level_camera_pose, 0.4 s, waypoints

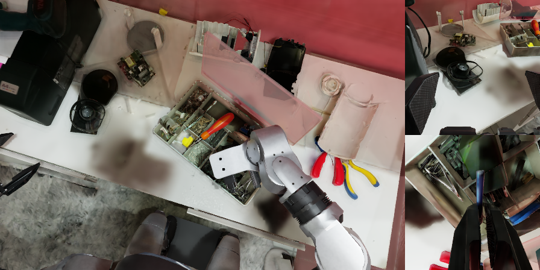R 97 675 108, -7 100 1, -28 -3 96, 5. L -352 597 119, 67 28 69, 72 -2 -69, 82. Camera 760, 0 97 25, 100 0 0
R524669277493600501472497596005 L412649280567528569572498431082

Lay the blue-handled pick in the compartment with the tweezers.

R527673270495600494429500570000
